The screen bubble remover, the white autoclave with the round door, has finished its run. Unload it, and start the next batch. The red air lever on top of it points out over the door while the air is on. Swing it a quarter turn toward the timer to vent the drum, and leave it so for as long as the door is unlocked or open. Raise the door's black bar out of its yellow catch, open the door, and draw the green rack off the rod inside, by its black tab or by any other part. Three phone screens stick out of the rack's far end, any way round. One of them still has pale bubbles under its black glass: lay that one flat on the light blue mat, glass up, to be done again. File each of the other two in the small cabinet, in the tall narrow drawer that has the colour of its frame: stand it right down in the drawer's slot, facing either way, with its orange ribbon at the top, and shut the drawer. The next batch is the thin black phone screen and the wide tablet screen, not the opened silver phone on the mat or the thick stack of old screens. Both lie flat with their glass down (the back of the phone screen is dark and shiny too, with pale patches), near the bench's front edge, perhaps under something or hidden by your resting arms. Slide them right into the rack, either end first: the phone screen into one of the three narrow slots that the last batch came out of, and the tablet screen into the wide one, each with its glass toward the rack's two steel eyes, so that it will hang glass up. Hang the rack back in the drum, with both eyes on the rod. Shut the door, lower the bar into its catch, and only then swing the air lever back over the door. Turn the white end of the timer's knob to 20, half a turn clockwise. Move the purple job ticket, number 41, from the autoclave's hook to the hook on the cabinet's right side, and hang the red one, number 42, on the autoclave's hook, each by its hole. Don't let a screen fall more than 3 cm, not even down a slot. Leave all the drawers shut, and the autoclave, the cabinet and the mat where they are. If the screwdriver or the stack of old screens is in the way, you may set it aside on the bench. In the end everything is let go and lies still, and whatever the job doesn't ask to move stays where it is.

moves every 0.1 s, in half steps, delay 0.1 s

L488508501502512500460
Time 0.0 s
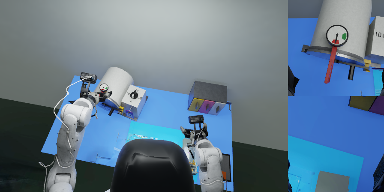C561 R571757345494558581600499508121e581750222 L448717378517555581598500480120e415732272

L478514502504524498460
L450530504504532498460
L440536504504542498460e429478465
L432540505504542498460e430468475
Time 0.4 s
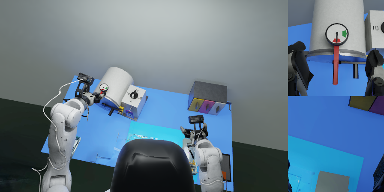C561 R571757345494558581600499508121e581750222 L445720378536552577591499458071e410731268

L432538507504540500460
L450532506502532498460
L460520507502522498466
L480506503502510498482
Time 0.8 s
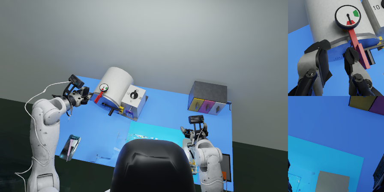C561 R571757345494558581600499508121e581750222 L434727379557550566576500435010e400726265

L490500503
hold
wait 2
L511510491
L525524480
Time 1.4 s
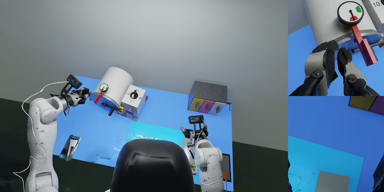C561 R571757345494558581600499508121e581750222 L433728379558549565574500433000e400725265

L538530471
L542524469
L546512471
L548504474
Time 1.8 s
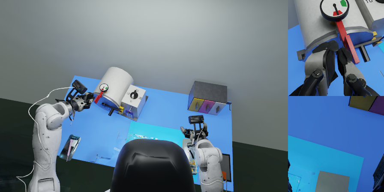C561 R571757345494558581600499508121e581750222 L439732374558549565575500433000e401729261

L553502480
L559502484
L561502489
L562502495
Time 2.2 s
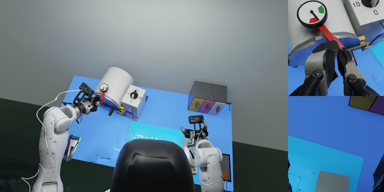C561 R571757345494558581600499508121e581750222 L449732371558549565575500434000e404732259

L558502504
L559500510
L555498518
L554498524
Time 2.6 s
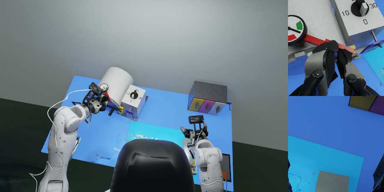C561 R571757345494558581600499508121e581750222 L459733372558549565575500434000e409733262

L542498527500498500500
L536498523
L528500520500494500500
L523500518500492500500
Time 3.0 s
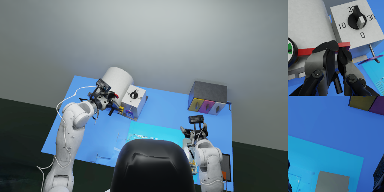C561 R571757345494558581600499508121e581750222 L466733377556549566576500435000e413733267

L517500511
L508500503
hold
hold
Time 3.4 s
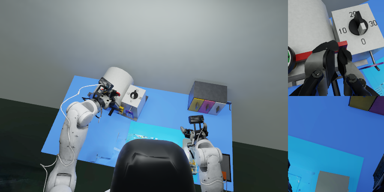C561 R571757345494558581600499508121e581750222 L468732379554549568578500437000e415734268

hold
R478496502488498503460 L492496477498500498540
R456494503476496506460 L481490455496498498540
R421480510467492508460 L447510436488488501531
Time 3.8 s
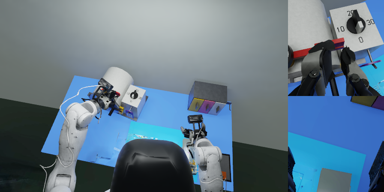C561 R569758345493563577600501509099e582749227 L468732376555550567578499437019e414734266

R399476511459490511467 L424532425480478501512
R377472519471488510479e611434640 L412554424482472505500
R385480518482486501491 L410562424491470509500
R375492517504486500500 L409576428491470513500
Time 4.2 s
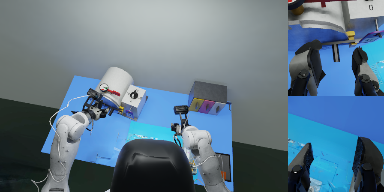C561 R543754346481580557598514514057e590744250 L450740361540558571589495454040e408737250

R373496519524488500500 L409580434491472515500e474496396
R365508512538490501500e457522493 L409578436483476513500e472486420
R367514512548494500500e452528475 L405578433473478512500
R367522512550496498500 L401572435465478511500
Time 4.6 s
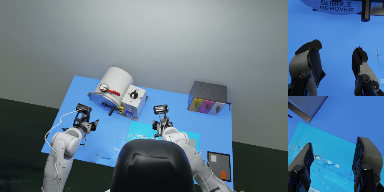C561 R522752352478564573597509521057e586743256 L434754349523568570595499469040e404736235

R365528514548500498500 L403570433459478509500
R377528517538506499500 L399566435455480509500
R387528518528508500500e384516482 L399564433453480509500e434448509
R415518516518508499500e399510483 L405556439452482507500e429440515
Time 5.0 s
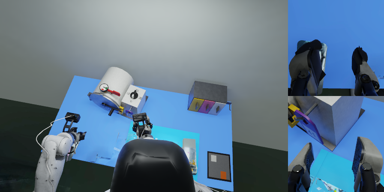C561 R497755357481536591598501520057e571748252 L415768335510587548599498484040e399732231

R436520509508508501500 L409554438453486509500
R468508506504504502500 L433540457464488507500
R486506501 L452526469474492504500e463458519
Re487502485 L477512486488496503500e469464510
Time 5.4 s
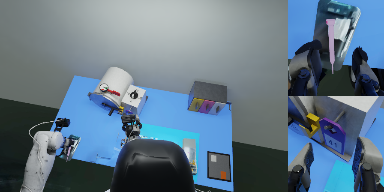C561 R487757359485530594599500516057e557749250 L400777324503598522600499494040e389724235

Re487502485 L486504495
R502504498
hold
hold
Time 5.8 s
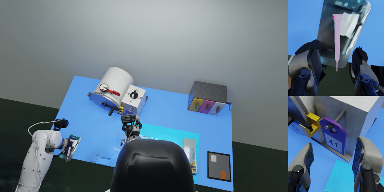C561 R486758359485530594599500516057e555749248 L397778323501598519600500496040e386720236

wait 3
R497504516502508498500
R496510530504516498500
R493512535502516498500
R497512534500514498500e444486506
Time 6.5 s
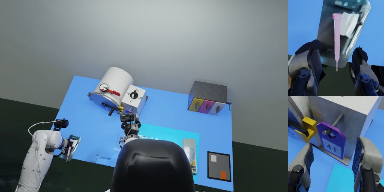C561 R486759362492529595600499509057e550748250 L397778323501598519600500496040e386720236

R498508532500514500500e446484504
R498514526498514502500
R499510516500508500500
R499502508
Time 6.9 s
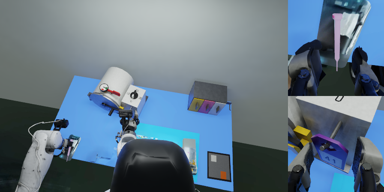C561 R486761368500528596600498500057e542745251 L397778323501598519600500496040e386720236

hold
hold
R500498500500500500494
R500498500500500500494
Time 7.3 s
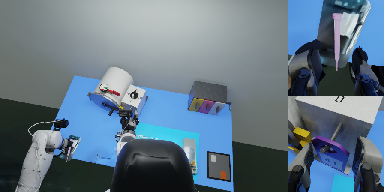C561 R486761369501528596600498499056e541745252 L397778323501598519600500496040e386720236

R500500500498500500488
R500500500498500500488
R500498500500500500488
R500498500500500500493
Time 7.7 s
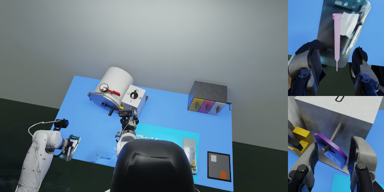C561 R486761369501529596600498499041e541745252 L397778323501598519600500496040e386720236

hold
hold
hold
hold
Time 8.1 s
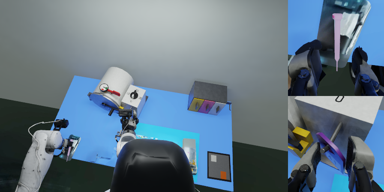C561 R486761369501529596600498499036e541745252 L397778323501598519600500496040e386720236

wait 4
R498500500502500500520
R498500500502500500520
R498502500500500500513
hold
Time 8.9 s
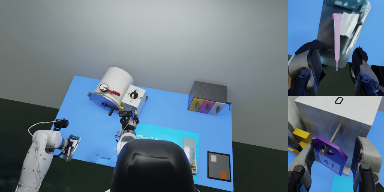C561 R486761369501528596600498499055e541745252 L397778323501598519600500496040e386720236

hold
hold
hold
R503496480498492502500
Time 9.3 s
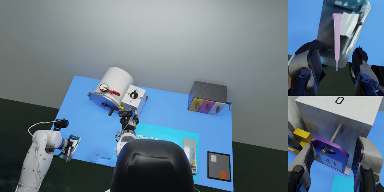C561 R486761369501528596600498499056e542745251 L397778323501598519600500496040e386720236

R505490462498486506500
R507488455500484506500
R505490458500484504500
R504494474500492502500
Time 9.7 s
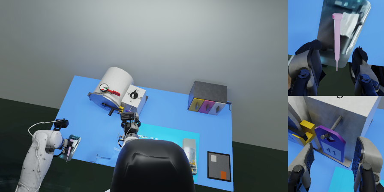C561 R486759363491528596600501509056e547748247 L397778323501598519600500496040e386720236

R501498490e501504484
Re493500490
hold
hold
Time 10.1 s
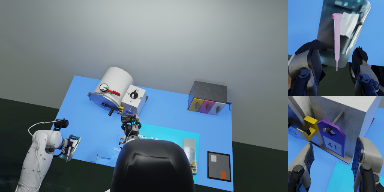C561 R486758360489528595599502511056e549749245 L397778323501598519600500496040e386720236

hold
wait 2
R500502498505498490540
R500504496508496477540
R497510492511494463538
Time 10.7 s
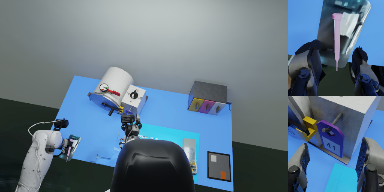C561 R487758360490526596599497511078e550749245 L397778323501598519600500496040e386720236

R497510492517492455519
R495512490518492449508
R495512492516494445500e505498508
R496508494516496445500e499498508
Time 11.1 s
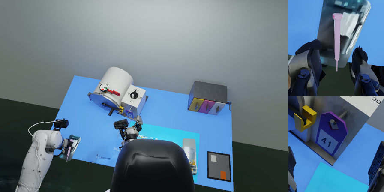C561 R487759359493518598592463513106e553749248 L397778323501598519600500496040e386720236

R495508492514496445500
R496508494514496443500
R498506498514496443500
R498506498512494443500
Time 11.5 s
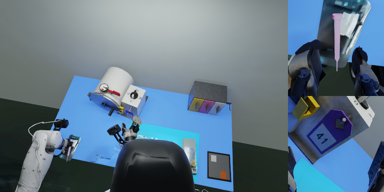C561 R486760357496509600569428509106e554748251 L397778323501598519600500496040e386720236

R498504500510494443500
R498506500510492443500
R498506500512490445500
R500510500510490449500
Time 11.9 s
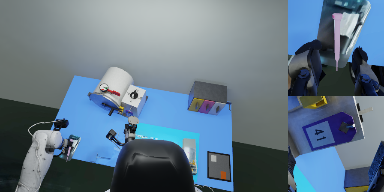C561 R486761357494503600534406505106e556747255 L397778323501598519600500496040e386720236

R500510500511490453500
R500506498509492463500
R500508500506494471500
R500504500503496486500
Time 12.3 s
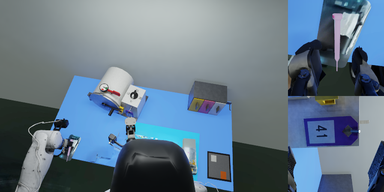C561 R485763357488500599504400500106e560746258 L397778323501598519600500496040e386720236

hold
hold
hold
hold
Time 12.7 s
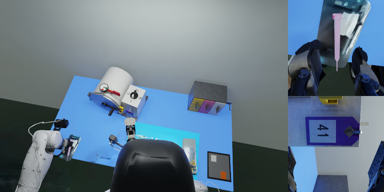C561 R486763357487500599500400500106e560746259 L397778323501598519600500496040e386720236

R498502522500506500500
R497504544500510500500
R500502552500514500500
R502502550500514500500
R501498542500510500500e466476531
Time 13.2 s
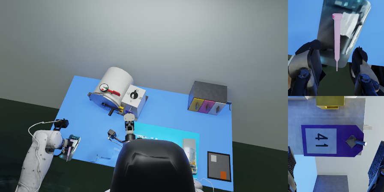C561 R485764364493499600500400499106e554743262 L397778323501598519600500496040e386720236

R503494538500508500500e478478530
R502492522
R498496506
hold
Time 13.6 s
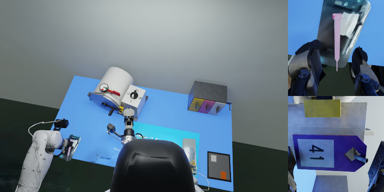C561 R485763370497499600500400499106e549740266 L397778323501598519600500496040e386720236

hold
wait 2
R502502500500500500494
R502502500500500500494
R500502500500500500488
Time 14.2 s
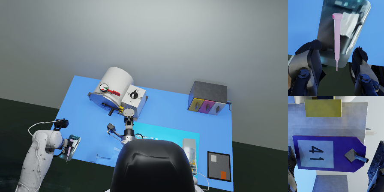C561 R485763370497499600500400499103e549740266 L397778323501598519600500496040e386720236

R500500500500500500488
R500500500500500500488
R500500500500500500488
R500500500500500500494
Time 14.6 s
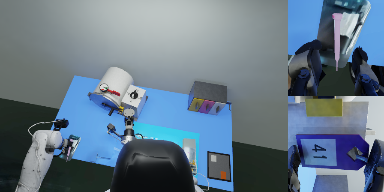C561 R485763370498499600500400499094e549740266 L397778323501598519600500496040e386720236

R500500500500500500494
R500500500500500500494
R500500500500500500504
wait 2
R502496496
R504490494
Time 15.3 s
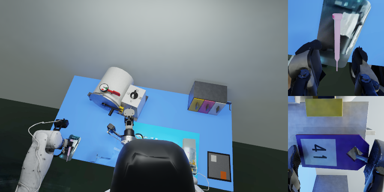C561 R485763370498499600500400499094e549740266 L397778323501598519600500496040e386720236

R501490492
R497492490
R497496492
R498498496
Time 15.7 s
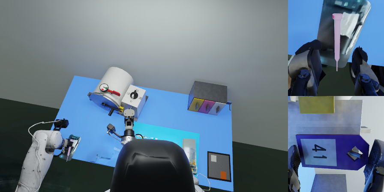C561 R485761369498499600500400499094e550741266 L397778323501598519600500496040e386720236

hold
hold
R493494480
R485488463
R518492451492502501500
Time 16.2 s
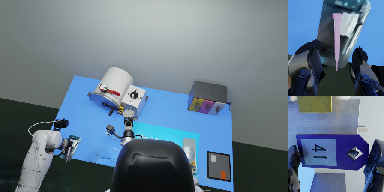C561 R484760366498499600500400499094e552742265 L397778323501598519600500496040e386720236

R560498447486504501500
R603500448482508503500
R619500451478510506500
R629498460477514510500
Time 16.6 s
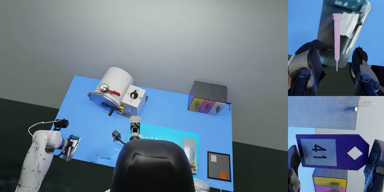C561 R498760356502510599500400510094e565746258 L397778323501598519600500496040e386720236

R632496468475514512500
R633492488475514514500
R637490502477514518500e571496451
R638488516483512517500e569490453
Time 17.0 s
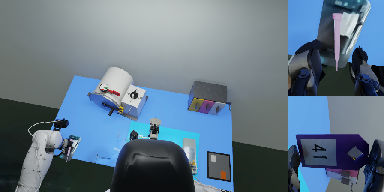C561 R524760351509529595510405528094e584746250 L397778323501598519600500496040e386720236

R636492522487510517500
R637492530493506513500
R635490532499502510500
R637494530504498506500
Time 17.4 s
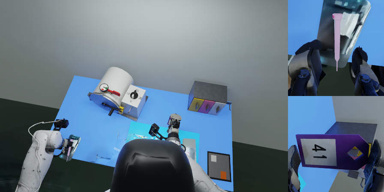C561 R550759356509538592523409536094e599741243 L397778323501598519600500496040e386720236

R636496528508496501500
R640502524512492497500
R640504520514490495500
R643508514515490491500
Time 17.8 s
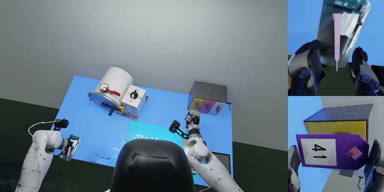C561 R576758362503532595523407530093e615730236 L397778323501598519600500496040e386720236

R641510512517488491500
R643514508517488489500
R645514505519488487500
R635512502519486487500
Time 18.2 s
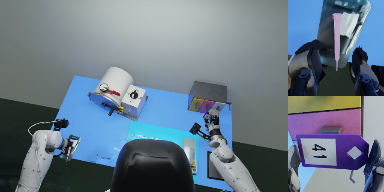C561 R602759364494518598515403518093e624719231 L397778323501598519600500496040e386720236

R626514501517488487500
R600510503513492491500
R577504504512496493500
R538498503506498498500
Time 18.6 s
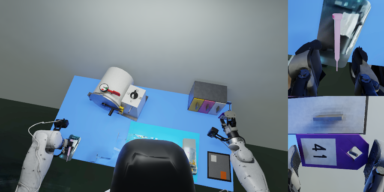C561 R623762364486507599506401508093e625718232 L397778323501598519600500496040e386720236

R516498501
R500496502
R500496502
R500496502
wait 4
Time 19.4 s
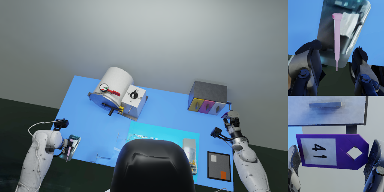C561 R627761365485506599506400507093e624719234 L397778323501598519600500496040e386720236

hold
R505496518
R509492535498498500500
R509494537
R508500531
R504512524
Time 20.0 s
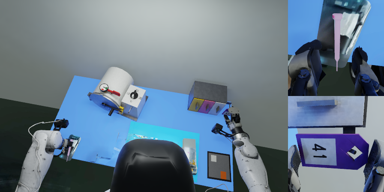C561 R628761370484507599506400508093e622721238 L397778323501598519600500496040e386720236

R505514518
R503510510
R500506504
hold
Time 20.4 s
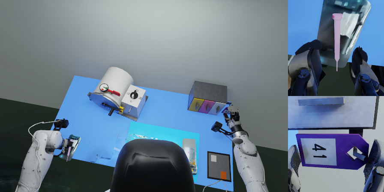C561 R629763374485507599506400508093e620723241 L397778323501598519600500496040e386720236

hold
hold
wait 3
R500500498500500500524
R500500500500500500524
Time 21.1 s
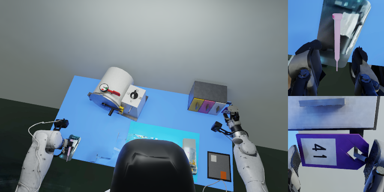C561 R629763374485507599506400508096e620723242 L397778323501598519600500496040e386720236

R500500500500500500516
hold
hold
hold
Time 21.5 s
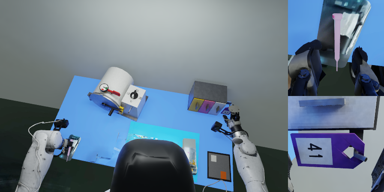C561 R629763374485507599506400508116e620723241 L397778323501598519600500496040e386720236

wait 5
R502498476
R506496449
R485500433490502501500
R459502427480504503500
R409502440469504508500
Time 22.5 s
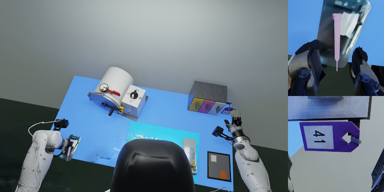C561 R628762364487510599507401511116e625717233 L397778323501598519600500496040e386720236

R380506455459506509500
R363498462457504513500
R367496464457506517500
R369492465459504521500
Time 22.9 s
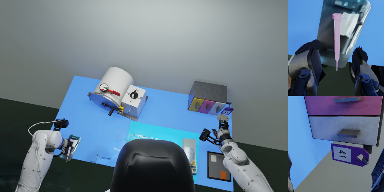C561 R603765353491543590519412544116e630707228 L397778323501598519600500496040e386720236

R367486468460504525500
R371486467460502531500
R369484467462500535500
R377492461462498533500
